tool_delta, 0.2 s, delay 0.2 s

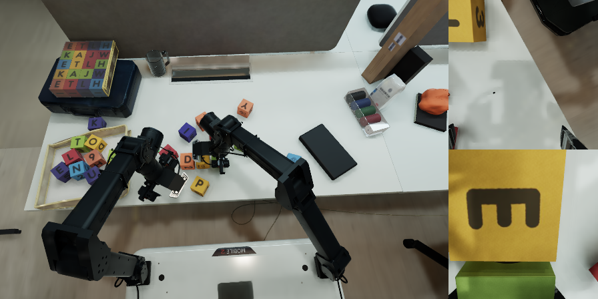R -24 852 344, -16 99 -1, -5 1 100, 43. L -194 776 226, 15 99 -8, -46 0 -89, 76. Camera 886, 0 91 41, 100 0 0

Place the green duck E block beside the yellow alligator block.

R501502499499501500493 L500500500500500500501
